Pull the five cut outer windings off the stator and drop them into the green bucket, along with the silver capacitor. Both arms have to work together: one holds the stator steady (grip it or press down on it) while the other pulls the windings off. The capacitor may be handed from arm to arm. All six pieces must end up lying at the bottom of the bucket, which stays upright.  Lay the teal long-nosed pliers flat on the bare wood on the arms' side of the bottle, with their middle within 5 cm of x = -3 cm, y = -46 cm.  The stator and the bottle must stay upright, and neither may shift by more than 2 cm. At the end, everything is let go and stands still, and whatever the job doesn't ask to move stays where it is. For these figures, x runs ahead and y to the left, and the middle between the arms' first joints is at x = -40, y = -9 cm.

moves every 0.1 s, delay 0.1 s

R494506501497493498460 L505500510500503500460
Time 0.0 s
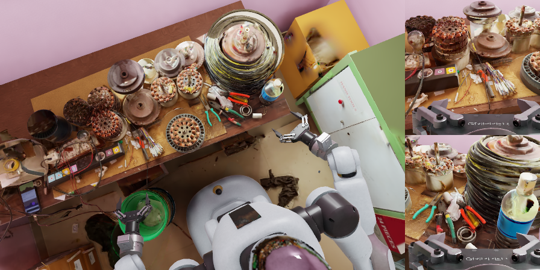C581 R577780314446556563574495567103e639743180 L429783238487558580598499517102e490734103

R488511502495486496460 L509501520499506500460
R487512505495484495460 L513502528499508501460e457504503
R489513504495485495461e539486551 L515503531499509501469e449501505
R492510503496489496473e532483540 L514503524498508500481
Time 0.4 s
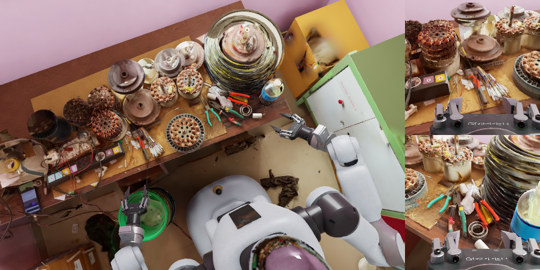C581 R572784314439563549560497580056e649742193 L433783247493559581600500508056e479736105

R494512503496489496485 L514503523498508500491
R492513502494487496500 L516503528499509500500
R494510504496489496500 L514502523499508500500e455494512
R494510505496489496500e520477545 L515503522498508500500e450488513
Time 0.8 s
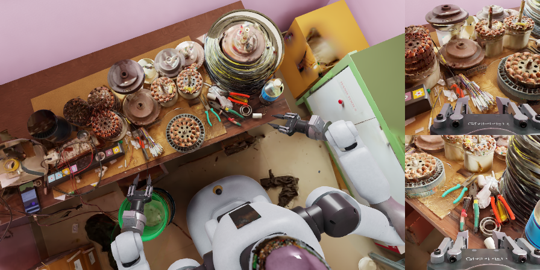C581 R568788314435569533546500589036e660736211 L439784257503560580600501496043e462738110

R492513504495487496500e521471554 L519505526498509501500
R496512505497489495500 L516504522499508500500
R496512504496490496500 L517504521499508500500e457489521
R494512504495488496500 L521505524498509500500e449483528
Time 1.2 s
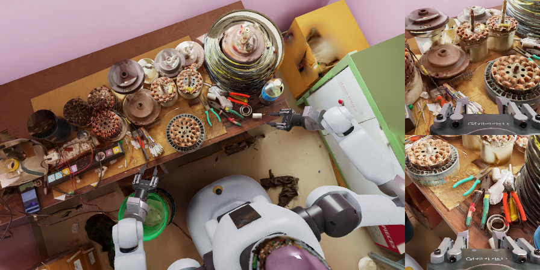C581 R565792315435574518530503595036e666727229 L446785267512561578599501484043e445736118

R497510507497489496500e506469549 L518503520499508501500
R498510507499493491500e504463548 L518504519499508501500
R499514505499495485500 L523505522498510500500e461488536
R497509502500496488500 L518504518498508500500e463483532
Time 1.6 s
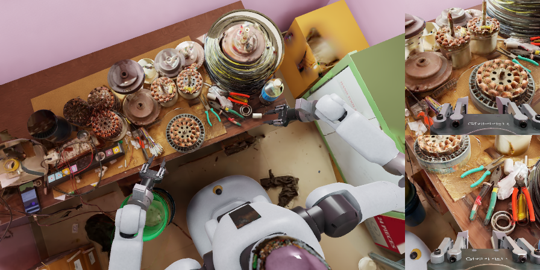C581 R564797317441580507519506598036e668717248 L455786276522563575596501471043e429733129

R497507503501496488500 L518505517499508501500
R496510503500496486500e487498534 L526505520499509501500
R496506505501496488500e488492533 L521504517498508501500e485505531
R493505506501495492500 L522504516499508500500e486504531
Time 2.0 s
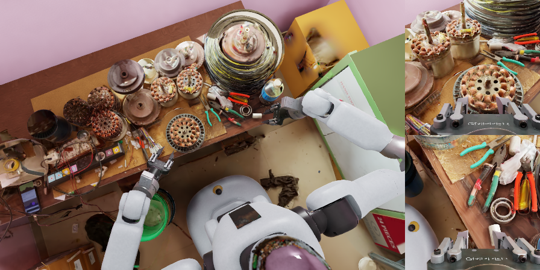C581 R563802318456590504515503599036e665709263 L465787283530565570591501459043e419733142

R500504506501497491500 L512504510499505501500
R502507508501496492500e485469534 L518504511498506500500
R502504507500499489500e481458537 L512503508499504500500e492500518
R503505508500499488500e471444546 L510502507500503499500e490493515
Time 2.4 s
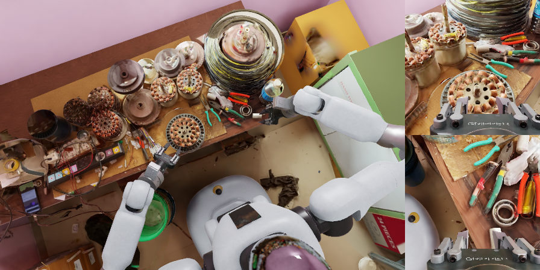C581 R560804318462593502510502599036e660704273 L472788288536566566587501452043e416735152

R507508510501498482500e449419563 L517505510499506501500
R515511516502497477500e433410571 L529504516499509501500
R525510523504497475500e430410564 L525504513499508500500
R537509532507497471500e422409558 L521505511499507500500
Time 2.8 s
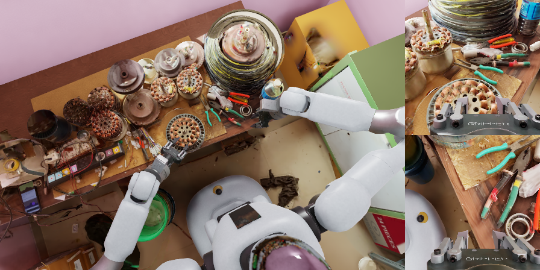C581 R551807314467594496505506600036e650694287 L480789293542566562582501443043e414737162

R540507536507498473500e422421546 L520506510498506501500e490494531
R529504529506498479500e435446530 L520505509498506501500e491492529
R511503516503497488500 L515504508499505501500
R503506505501497492500 L513503506499504500500
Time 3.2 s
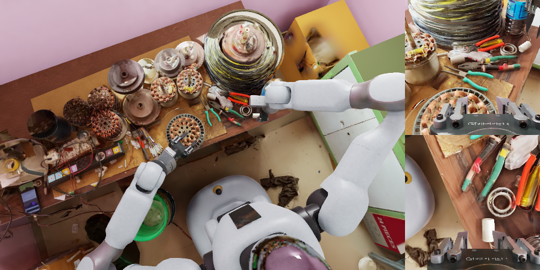C581 R560810322495600501503500600036e625671304 L488791297546568557577501436043e412737173

R502506504500498493500e464488511 L510503504499503500500
R502506503500498493500e464487510 L508503504499503500500
R502503506501498495500 L507503502e494491513
R501503505501499496500 L505503503499502500500e493488512
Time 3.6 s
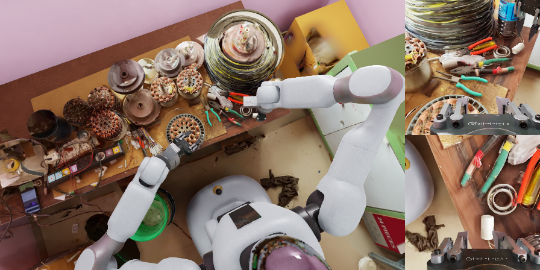C581 R561813323505600500500500600036e612667308 L493791298549568555574500433043e411737178

R501504503500499496500e470489504 L504502503
R500504502500499496500e463486504 L505501503500502500500
R502501506501498495500 L507501502
R502501505501499497500 L504501502e494488510
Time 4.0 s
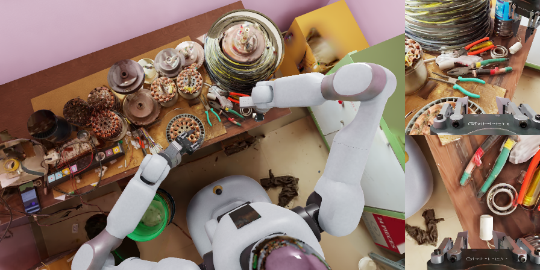C581 R561814324510600500498500600036e602664310 L495792299550568553572500431043e410734182

R501501502e485494500 Le493487507
Re487494499 L497501501
R501499503
R501499502
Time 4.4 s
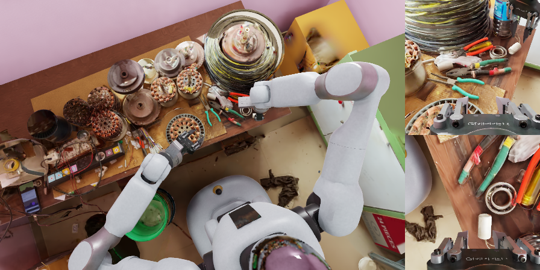C581 R561814324512599501498500600036e597662310 L496792300550568553572500431043e409732184

hold
hold
hold
hold
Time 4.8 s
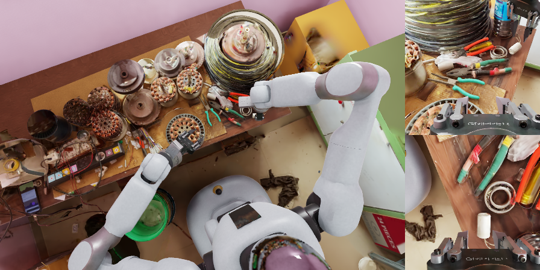C581 R561814325512599501498499600036e597662310 L495792300550568553572500431043e409732184

hold
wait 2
R504510503
R508518506
R511520504e483507504
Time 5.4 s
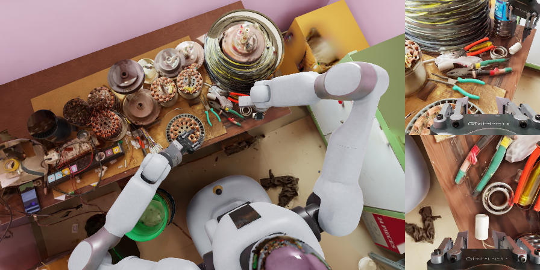C581 R562816326511599501498499600036e596663310 L495792300550568553572500431043e409732184

R508517502e477503503
R506514501
R505513500
R503511499e482503501
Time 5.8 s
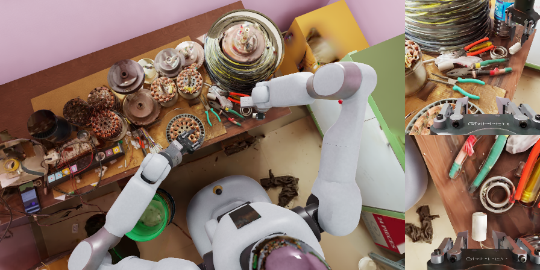C581 R564822327511599501498499600036e590665311 L495792300550568553572500431043e409732184

R502509499e478500500
R504507500
R504507500
R502507499
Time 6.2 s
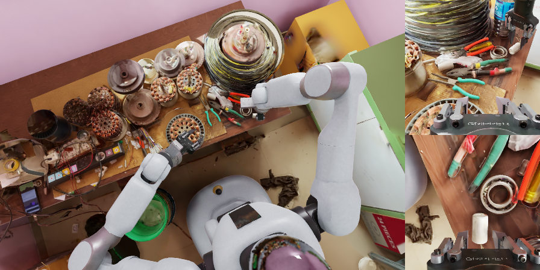C581 R565826327511599501498499600036e584666312 L495792300550568553572500431043e409732184

R502508499e486503500
R501505499e484500499
R503502500
hold
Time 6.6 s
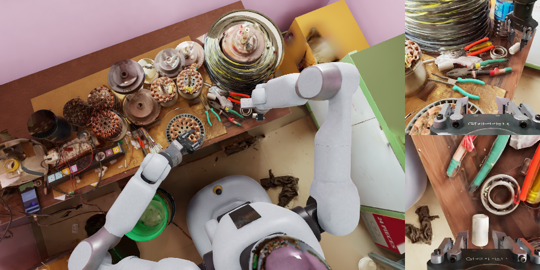C581 R565828327512599501498499600036e581667312 L495792300550568553572500431043e409732184

hold
hold
hold
R500501499500501500464
R500501499500501500464
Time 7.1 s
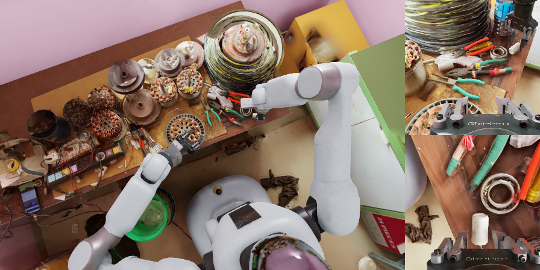C581 R565828327512599501498499600030e581667312 L495792300550568553572500431043e409732184

R500500499500500500476
R500500499500500500477
R500500500500500500477
R500500499500500500477
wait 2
R497487497
R495474494
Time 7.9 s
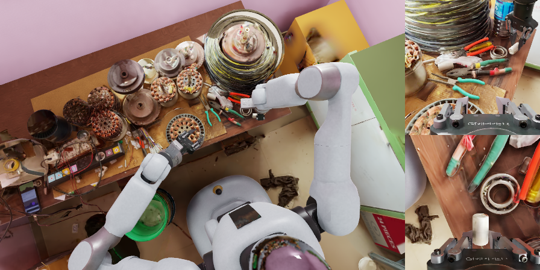C581 R565827327512599501498499600024e581665311 L495792300550568553572500431043e409732184

R483462488
R474457480
R472461478
R477467482
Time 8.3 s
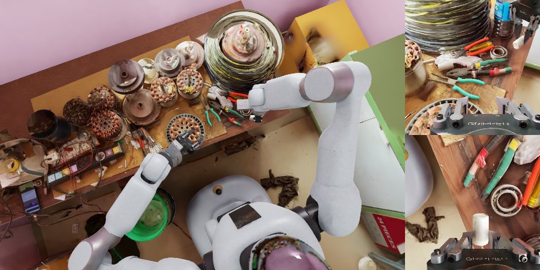C581 R558813321512599501499499600024e581655307 L495792300550568553572500431043e409732184

R488482490e489483489
R495493498e491492494
hold
hold
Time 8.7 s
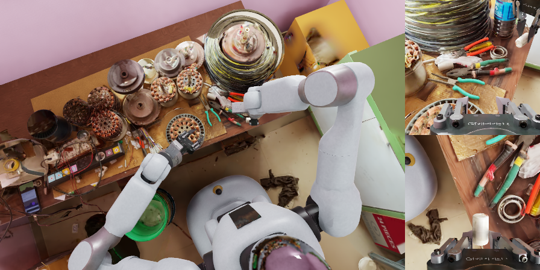C581 R554807317511599501499499600024e578649304 L495792300550568553572500431043e409732184

hold
R490501501499498502490e499502501
R464506500497492510490e501509505
R432509498494484519490e504519511
R413507492491479525490e507527515
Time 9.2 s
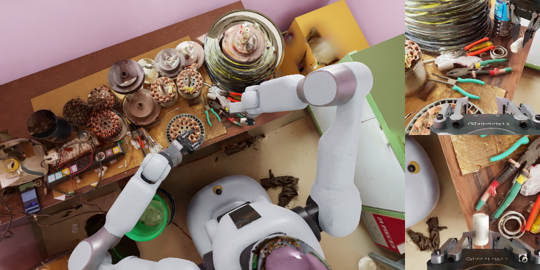C581 R544808316502600498489502599024e578651305 L495792300550568553572500431043e409732184

R409500488490474528490e508533516
R420494485490471526490e510535516
R439490485491472523490e510535514
R459490489493475518490e510532511
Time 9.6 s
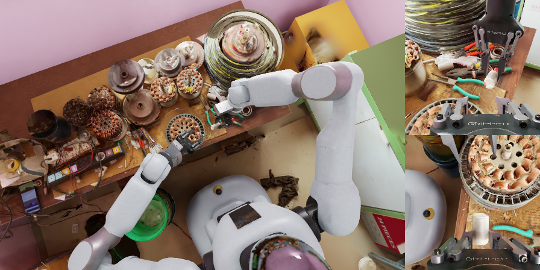C581 R510807309470593477448505585024e582663311 L495792300550568553572500431043e409732184

R478493495496480512490e509526508
R488496499498488508490e506516505
R495498502499496503490e503507502
R499500502
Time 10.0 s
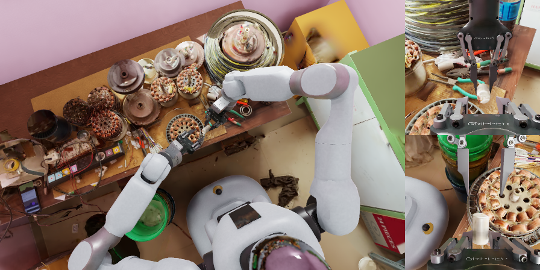C581 R502804305464586463428500569024e584672314 L495792300550568553572500431043e409732184

R499500502
R500501502
R500500502
R500500502
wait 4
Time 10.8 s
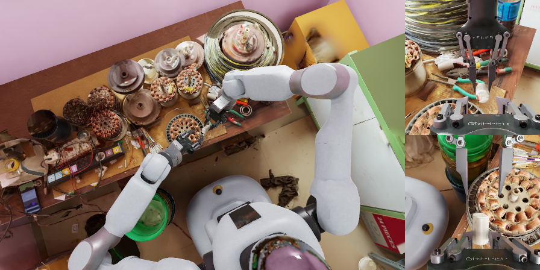C581 R502804306464586463428500569024e585672314 L495792300550568553572500431043e409732184

L504508503
L506514506
L506515506
L504511507e499496512
L504508506e497492514
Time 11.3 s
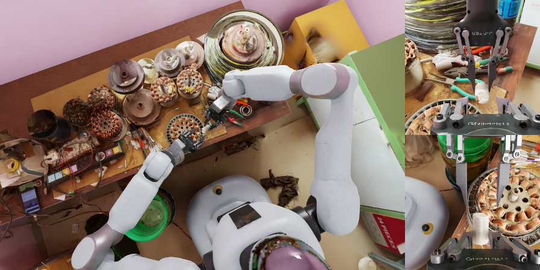C581 R502804306464586463428500569024e585672314 L498797302551568553572500431043e410734187

L503507505
L504506504
L503505505
L503504505e498493510
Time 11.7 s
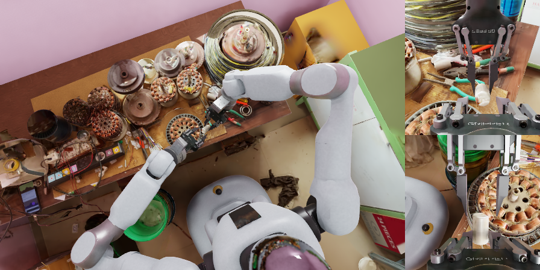C581 R502804306464586463428500569024e585672314 L499799303551568553572500431043e409732191

L503505504e497490511
L502505503
L501503502
hold
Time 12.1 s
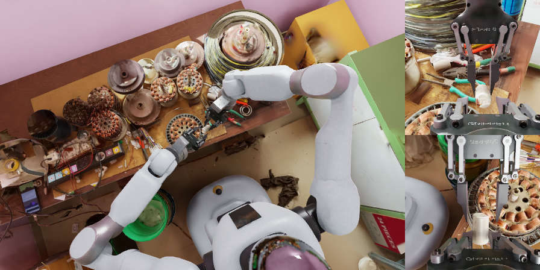C581 R502804306464586463428500569024e585672314 L500801305551568552572500431043e409730193

hold
hold
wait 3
L500500500500500500460
L500500500500500500460
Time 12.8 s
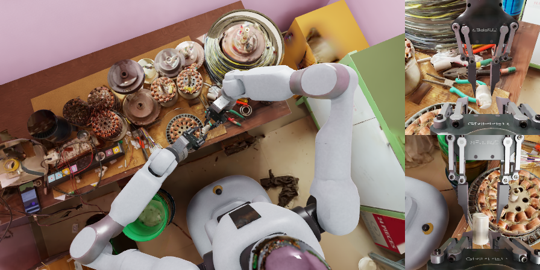C581 R502804306464586463428500569024e585672314 L500801305551568553572500431036e409731194

L500500500500500500470
L499500501500500500478
L499500500500500500478
L499500500500500500478
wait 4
R500500499500500500519
R500500499500500500519
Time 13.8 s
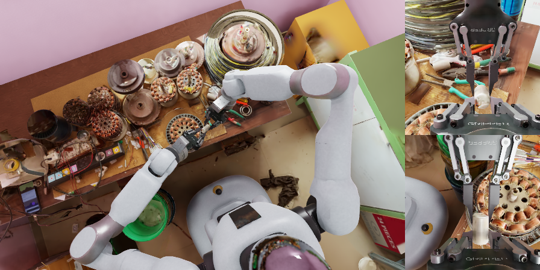C581 R502804306464586463428500569024e585672314 L501801305551568552572500431023e409731194

R500500500500500500517
R499500502500500501506 L502500500
L502499500
L502499500
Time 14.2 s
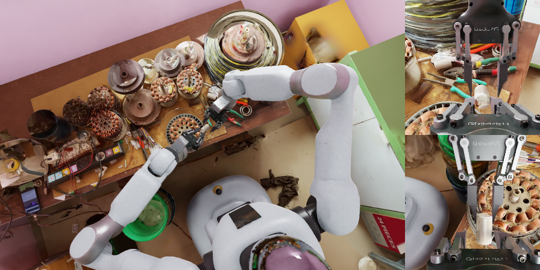C581 R502804306464585463428500569041e585672314 L500801305550568553572500431023e409730194

hold
hold
R504491505
R509483510
R512476514 L496493494
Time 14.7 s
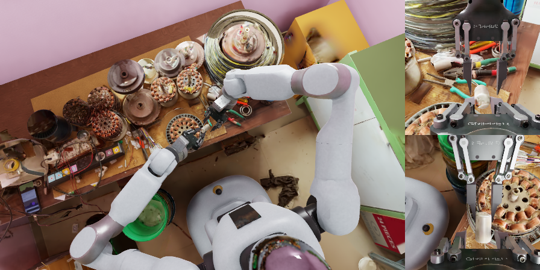C581 R503802307464585463428500569041e586672314 L500801305551568553572500431023e409730193

R513474514 L491486487e490479490
R508484508 L491483481502506503490e487472489
R502494503 L495484478504512505490
R500499498 L498485475504514505490
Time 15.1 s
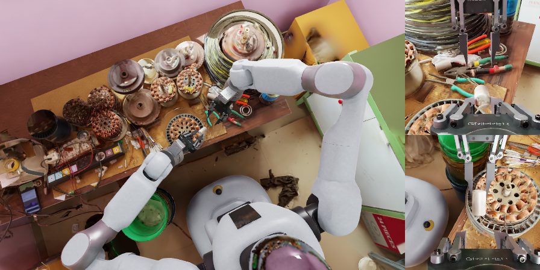C581 R507795312463585463428499569041e591667312 L497795300552569551568503427023e405723190

R500499498 L498486475504514505490
R500499498 L500492484502509503490
L500493487502508502490
L500493484502509503490
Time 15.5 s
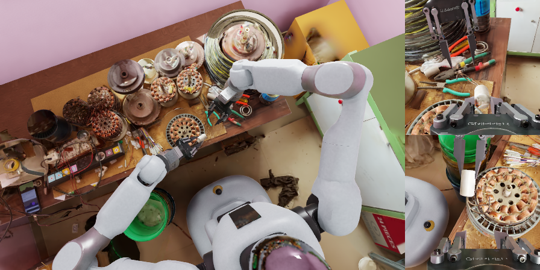C581 R507795312463585463428499569041e591667312 L496790292556569546555511417023e403717186

L498493485502508503490
L501495490502506502490
L500497491501505502490
L500496490501505501490e498490498
